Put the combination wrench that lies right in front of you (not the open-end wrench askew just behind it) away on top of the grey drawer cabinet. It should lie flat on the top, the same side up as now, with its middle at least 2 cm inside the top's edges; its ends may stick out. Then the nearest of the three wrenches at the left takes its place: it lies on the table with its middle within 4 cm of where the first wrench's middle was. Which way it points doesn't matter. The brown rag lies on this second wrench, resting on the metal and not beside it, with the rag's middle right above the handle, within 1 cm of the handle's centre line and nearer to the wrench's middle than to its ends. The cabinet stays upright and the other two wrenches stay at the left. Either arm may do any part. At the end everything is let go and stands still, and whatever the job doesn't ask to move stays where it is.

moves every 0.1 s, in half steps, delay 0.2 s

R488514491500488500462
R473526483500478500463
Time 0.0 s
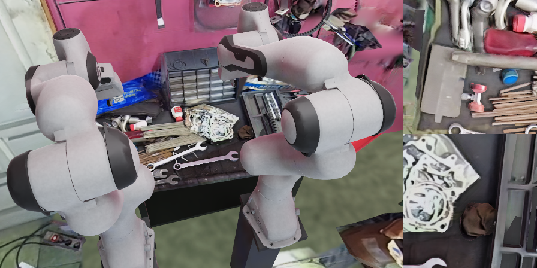C553 R539723477503600499596497527078e567637367 L416722447503600500595497530078e446637336

R449550465500458502480
R430574450500444502500
R413596435497430503508
R404606429497422503500
R401612426495418505500
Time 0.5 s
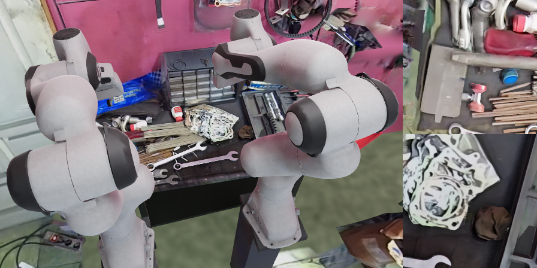C553 R531729473503600500587497550042e569636368 L416722447503600500595497530078e446637336

R400614428495416505500
R402618430493416502500
R404622431493416502500
R410628432492416500500
R415636434492416500500
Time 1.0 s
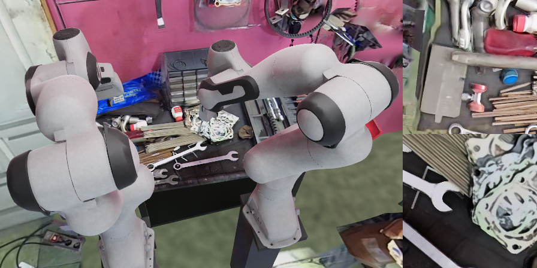C553 R511749458500600502544499590042e569633380 L416722447503600500595497530078e446637336

R429640439492420500500
R438642443492424498500
R456634452492432498500
R466622461492440498500
R478600474492454498500
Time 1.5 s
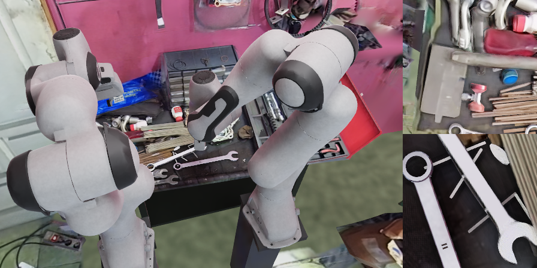C553 R499768448498600500500500600042e556630398 L416722447503600500595497530078e446637336

R482580483495464497500
R485552492497478497500
R488534497499488498500
R490520498498494500500
R494512499
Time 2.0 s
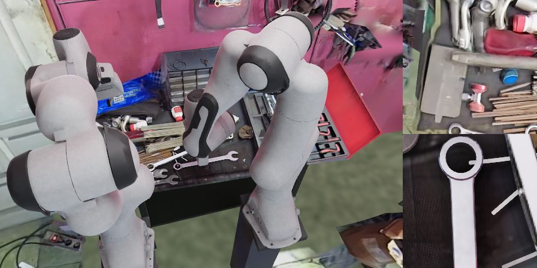C553 R497781445499600498478502598042e541633411 L416722447503600500595497530078e446637336

R494512499
R496512499
R496512499
R498510500
R498508500
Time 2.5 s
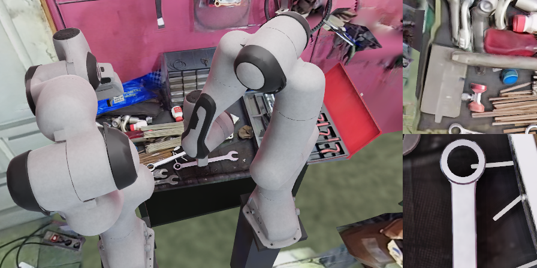C553 R496781445499600497477502597042e540634412 L416722447503600500595497530078e446637336

R498506500
R500502500
hold
hold
R500496500
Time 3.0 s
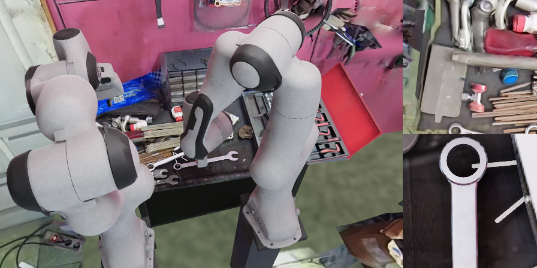C553 R496783445500600497477503597042e538634413 L416722447503600500595497530078e446637336

R500496500
R500496500
R500496500
R500496500
R500496500
R493518494
R486538490
R486542488
R486556488
R488560491
R489558495
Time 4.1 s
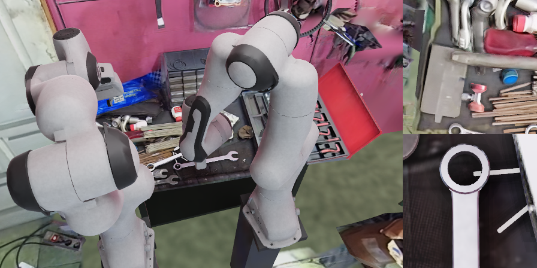C553 R494785443499600498476502597042e534636416 L416722447503600500595497530078e446637336

R491554496
R492540498
R494534499
R496528501
R496528501
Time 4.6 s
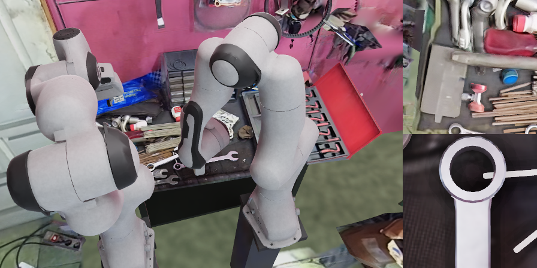C553 R493793442499600497476502597042e526641421 L416722447503600500595497530078e446637336

R496524499
R498524500
R498526500
R498524500
R498522501
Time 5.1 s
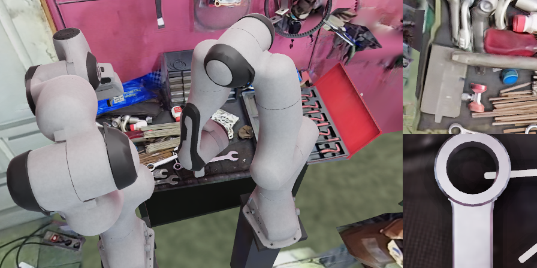C553 R493795442499600497476502597042e523643424 L416722447503600500595497530078e446637336

R498518501
R498514501
R498512501
R498510501
R500508502
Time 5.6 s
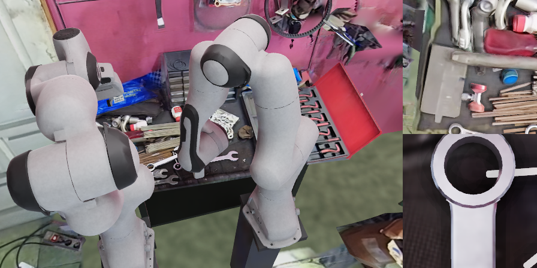C553 R493797442500600497476502597042e521644425 L416722447503600500595497530078e446637336

R500506500
R500504500
hold
hold
hold
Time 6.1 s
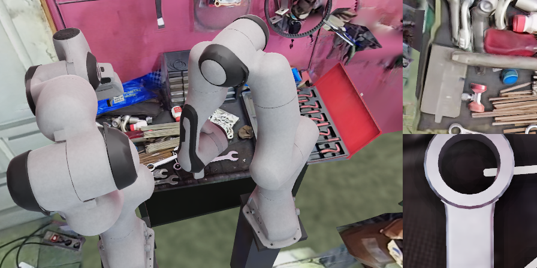C553 R493798442500600497477503597041e521645426 L416722447503600500595497530078e446637336

hold
R500498500500498500460
R500498500500498500460
R500498500500498500473
R500498500500498500483
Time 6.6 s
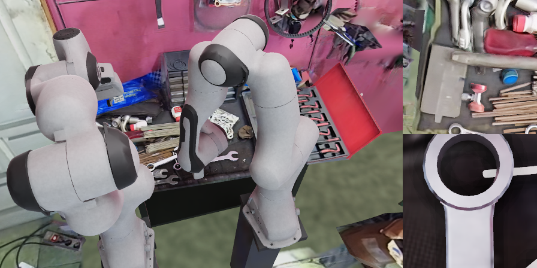C553 R493798442500600497477503597017e521645426 L416722447503600500595497530078e446637336

R502498499500498500483
R502498499500498500483
R502482499 L516512502498514500474
R502466500 L534524504498526500474
R503432505 L564544508495548497489
R502398509 L588564509493564496510
R506360532502494500490 L604582511491576496500
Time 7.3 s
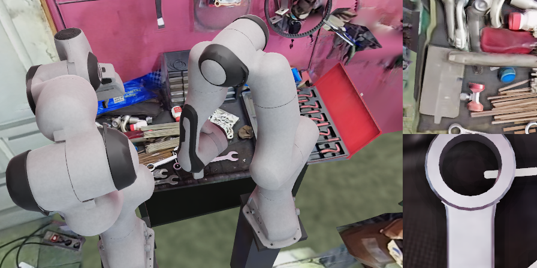C553 R492798442500600496477503597017e524643424 L419723447503600499598497521051e445636337

R513332555504488501490 L612590513489582495500
R522322578503482503490 L613594511489584495500
R527322589503476505490 L611594509487586493500
R529332598503470505490 L607596502487586493500
R528340604501468504490 L605598493487584493500
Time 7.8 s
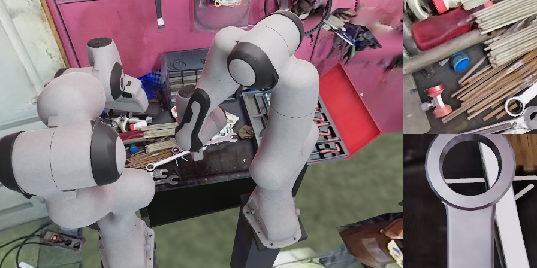C553 R492775454501600496469504595017e541634413 L438736448502600493595496470052e439634343

R523350607501466502490 L601602482487584493500
R519356608500466502490 L597604473487584493500
R510370618500466502490 L591604459487584495500
R502382626500466502490 L585606449489584495500
R490406640500466502490 L575604438489584495500
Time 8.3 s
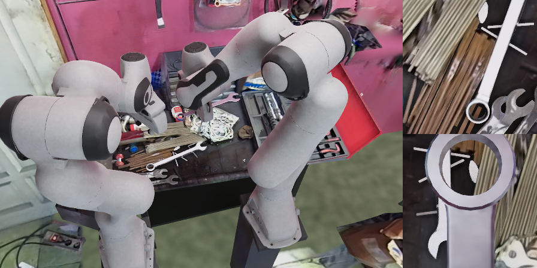C553 R496750475500600497451502587017e556630404 L455752445499599487566491425052e438631358

R481430650498466500490 L569604430489584493500
R471466651496468499490 L555594429489576495500
R463496649495470497490 L546586429489570495500
R459514632495478497490 L535568441491554496500
R458518613494486499490 L527556451493544496500
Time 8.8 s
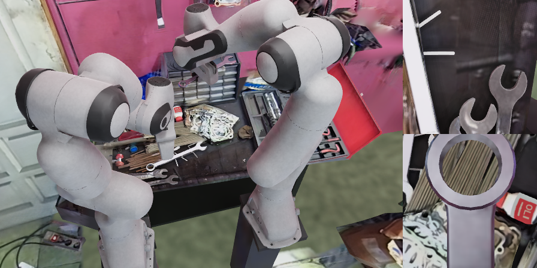C553 R495736501499600500436499576017e553632411 L467768434494598483521485403052e441630370

R460512585494492501490 L516538469495528497500
R468502564493496502490 L509524480496516499500
R476490537493496504490 L505514489496508499500
R483482518495498505490 L504510491
R488480505495498505490 L504510491
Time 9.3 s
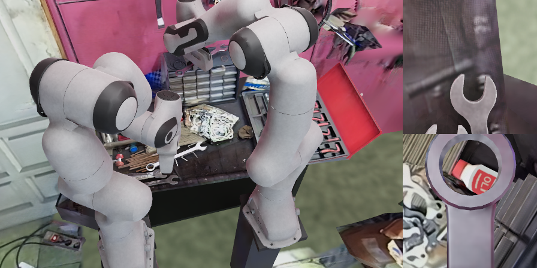C553 R490741518502600499432502573017e542636424 L470774429492598482504482402052e444630375

R490478500496498507490 L504510491
R491480496496498507490 L504510493
R491480496496498507490 L504510493
R495482497497498505490 L503508497
R497486497 L502504499
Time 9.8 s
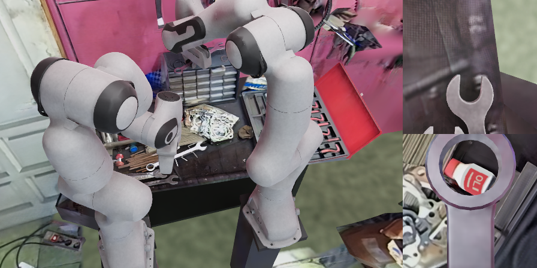C553 R489740519500600498432502573017e541637426 L470775428491598481502481402052e444631376

R499490496
R501494494
R501496494
R501496494
R501496494
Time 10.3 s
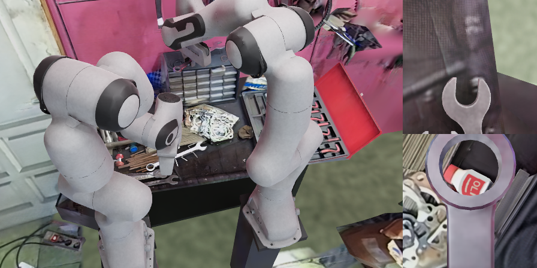C553 R489739519499600497431502573017e541637425 L470775428492598481502481402052e444631377

R501498494
R501498494
R501502494
R501502494
R501504494
R503502497
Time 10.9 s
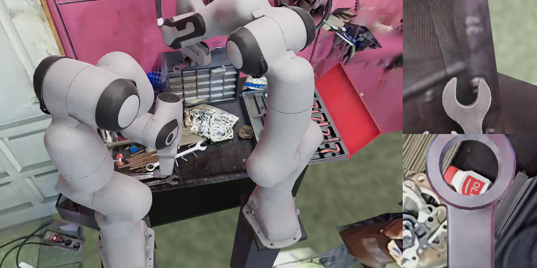C553 R489738519499600497431502573017e541637425 L470775428492598481502481402052e444631377

hold
hold
hold
hold
hold
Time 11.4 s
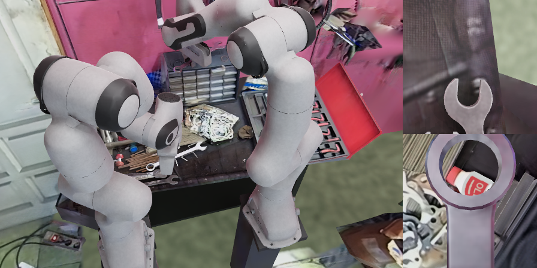C553 R489738518499600497431502573017e541637425 L470775428492598481502481402052e445631378

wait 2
R498510508 L508520492507500498500
R499520512 L516544485512498495500
R500528518 L522568479516498494500
R501536523 L521584472514496493500
R499534522 L517576473507496498500
R499534522 L512574478502496499500
R497532520 L510568486502496499500
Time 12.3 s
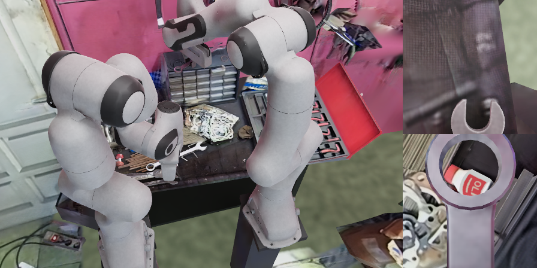C553 R490740519499600498432501573017e541637425 L474783426497600492501492400052e449633385

R496530517 L506562491
R496528517 L503556495504496499500
R496524516 L503544497
R496524516 L502540499
R496524516 L502536499
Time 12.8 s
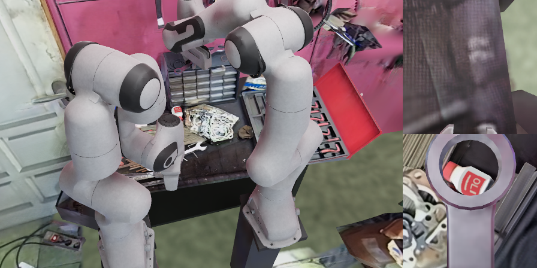C553 R489742519499600498432501573017e540637426 L474790425498600495502495400052e454637395

R496526516 L502534500
R497526514 L502536500
R497526514 L502536500
R497524514 L502536500
R496520516 L502534500
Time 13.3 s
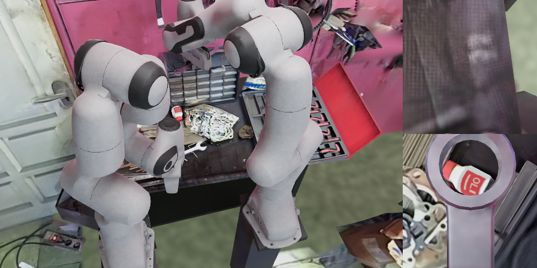C553 R489743519499600498432501573017e540638427 L475793424498600495503495400052e457639399

R496520516 L502528500
R496518516 L502524500
R496516516 L502520500
R495512513 L500518500
R493504511 L500518500
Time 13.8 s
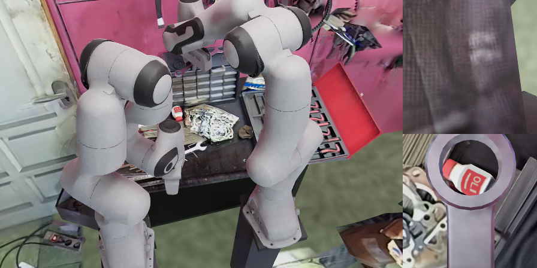C553 R490745520499600497432501573017e539638428 L475795425498600495503495400052e459641402

R494498509 L500516498
R495498505 L500514498
L502508500
hold
R503498497
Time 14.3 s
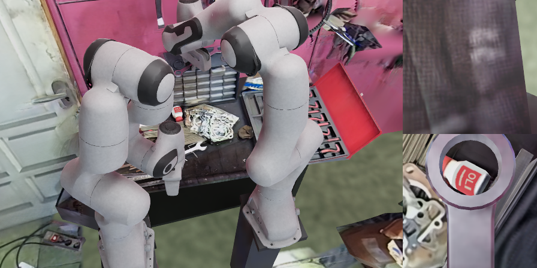C553 R489746522499600498431501573017e538639429 L475797424498600494503494400051e460643405

R503498495
R503498497
R503498497
R503498497
R503498497
R501498496
R501498496
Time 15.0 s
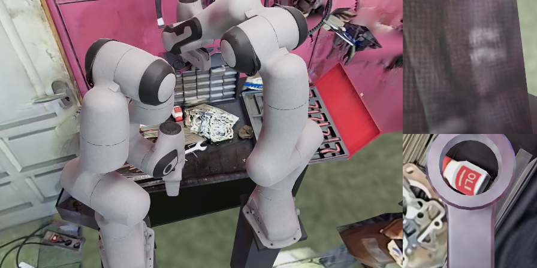C553 R489746522499600497431502573017e538639429 L475797424498600494503494400051e461643405

R501498496500500500517 L500498500500502500460
R501498496500500500517 L499498498498502500460
R501498496500500500516 L495498495498500501462
R501498496 L495498495498500501462
L495498495498500501462
L495498495
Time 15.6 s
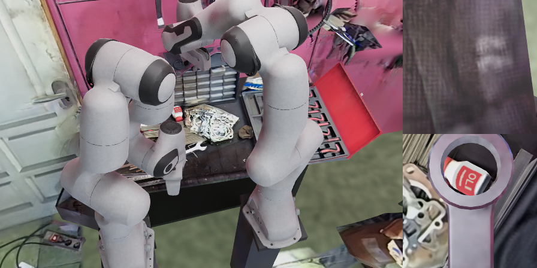C553 R489746522499600497431502573035e538639429 L475797425498600494503494400039e461643405

L497498497
L497498497
L497498497
R503486495 L497496495
R504476493 L498494493
R511468488 L500490492
R516464485 L504488491
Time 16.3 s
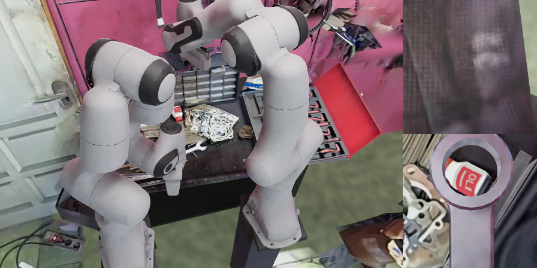C553 R489744521499600497431502573034e539638428 L475797425497600494503494400039e460642404

R527472484 L510468494
R537482482 L517450498
R548496481 L546434513
R552502480 L571426528505496497490
R555506479501504496500 L601440548505494497490
